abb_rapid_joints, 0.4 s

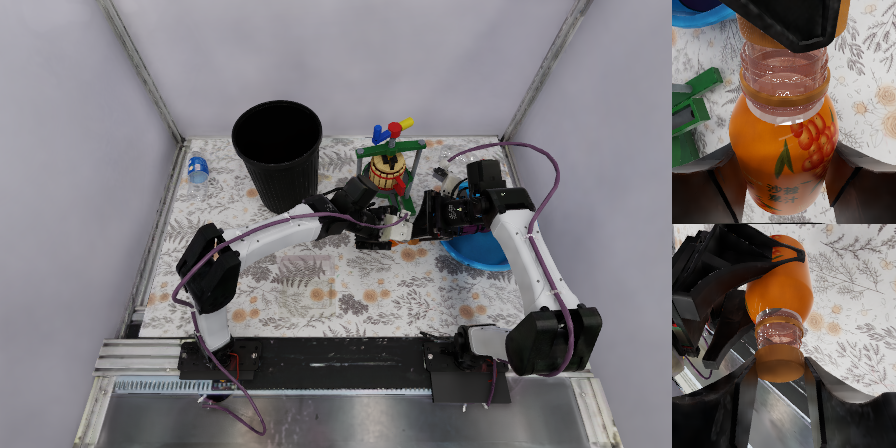R joints 4 73 67 -59 -42 8, 235 -167 226, 27 69 -67, 23 -72 -65, 39. L joints -52 105 83 -24 24 48, 269 -105 159, 8 -75 -66, -93 19 -33, 53. Camera -177 8 961, 51 1 -86, 1 -100 -1
T_ROB_R: MoveAbsJ [4.3,72.7,67.3,-58.7,-42.4,7.8], vmax, fine, tool0;
T_ROB_R: g_MoveTo 38.7;
T_ROB_L: MoveAbsJ [-52.1,105.3,83.2,-24.1,23.8,47.9], vmax, fine, tool0;
T_ROB_L: g_MoveTo 53.0;

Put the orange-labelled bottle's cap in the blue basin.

T_ROB_R: MoveAbsJ [-5.8,76.8,69.6,-65.7,-36.9,-1.0], vmax, fine, tool0;
T_ROB_R: g_MoveTo 0.0;
T_ROB_L: MoveAbsJ [-52.8,103.3,77.3,-15.3,20.8,43.4], vmax, fine, tool0;
T_ROB_L: g_MoveTo 11.8;
